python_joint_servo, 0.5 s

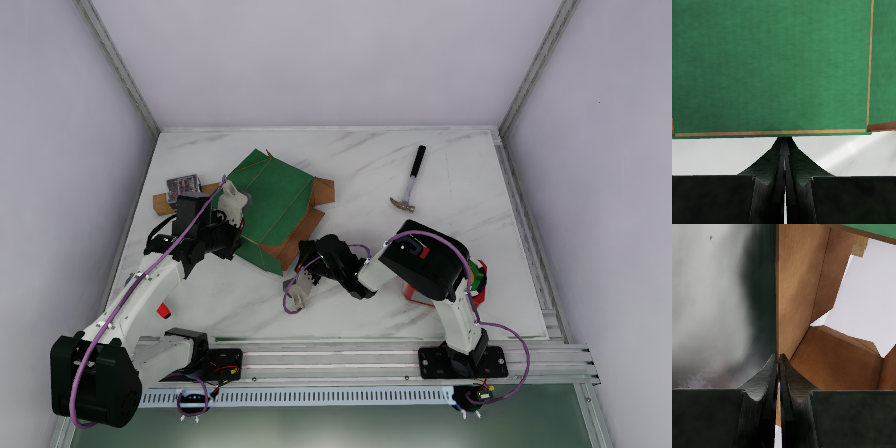R joints 54 118 45 45 -4 -93, 305 78 28, 46 75 -47, 24 41 88, 3. L joints -11 60 39 -27 15 15, 266 222 127, 59 -37 -72, -52 -85 0, 0. Camera -184 -6 960, 51 -1 -86, -1 -100 0
right.servo_j([0.942, 2.067, 0.784, 0.791, -0.062, -1.624])
right.gripper.move(0.003)
left.servo_j([-0.191, 1.052, 0.689, -0.467, 0.255, 0.264])
left.gripper.move(0.000)

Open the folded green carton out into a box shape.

right.servo_j([0.955, 2.072, 0.776, 0.774, -0.059, -1.621])
right.gripper.move(0.000)
left.servo_j([-0.170, 1.008, 0.690, -0.517, 0.257, 0.270])
